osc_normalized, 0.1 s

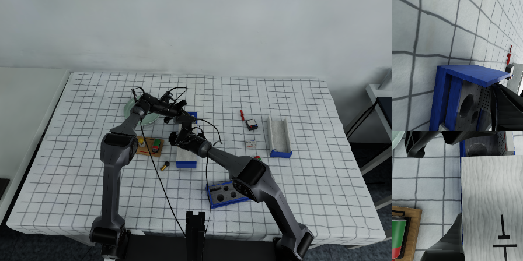R 403 76 54, 52 3 -86, 3 -100 -1, 82. L 524 85 62, 23 -73 -64, 18 -62 77, 0. Camera -133 21 928, 55 2 -83, 5 -100 1

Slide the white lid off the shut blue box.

[-0.058, -0.003, 0.004, 0.004, 0.002, 0.004, -0.41, 0.000, 0.000, 0.000, 0.000, 0.000, 0.000, 1.00]
